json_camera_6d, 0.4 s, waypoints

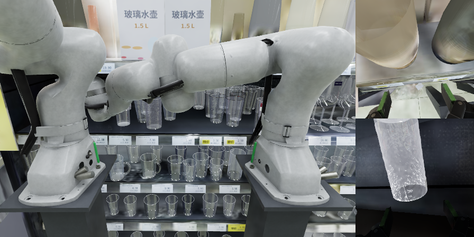R -330 -182 1090, 32 -30 90, -94 -14 29, 88. L -523 -298 701, 0 65 76, 100 -1 1, 88. Camera 357, 1 -94 -35
{"right": {"position": [-0.330, -0.182, 1.090], "rotation": [-0.041, 0.944, 0.328, -0.945, -0.143, 0.294], "gripper": 0.088}, "left": {"position": [-0.523, -0.298, 0.701], "rotation": [-0.015, -0.762, 0.647, 1.000, -0.013, 0.008], "gripper": 0.088}}

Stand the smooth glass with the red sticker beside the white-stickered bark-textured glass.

{"right": {"position": [-0.351, -0.171, 1.017], "rotation": [0.054, 0.839, 0.541, -0.986, -0.043, 0.164], "gripper": 0.087}, "left": {"position": [-0.523, -0.298, 0.701], "rotation": [-0.015, -0.762, 0.647, 1.000, -0.013, 0.008], "gripper": 0.088}}
